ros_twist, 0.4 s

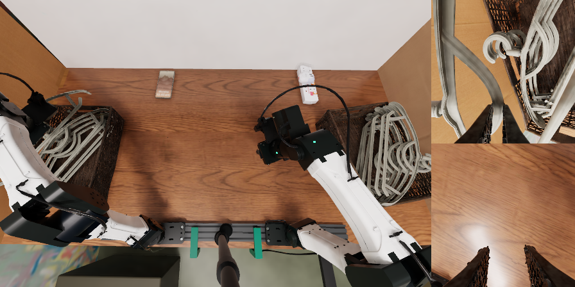R 272 -126 182, 28 23 -93, 43 -90 -9, 31. L 301 603 270, 23 59 -78, -34 -70 -63, 11. Camera 61 31 791, 36 1 -93, 1 -100 -1

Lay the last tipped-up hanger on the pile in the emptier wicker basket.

right_twist: {linear: {x: -0.001, y: 0.001, z: 0.001}, angular: {x: 0.01, y: -0.01, z: 0.01}}
right_gripper: {position: 0.032}
left_twist: {linear: {x: 0.001, y: 0.024, z: -0.024}, angular: {x: -0.09, y: 0.07, z: -0.03}}
left_gripper: {position: 0.000}
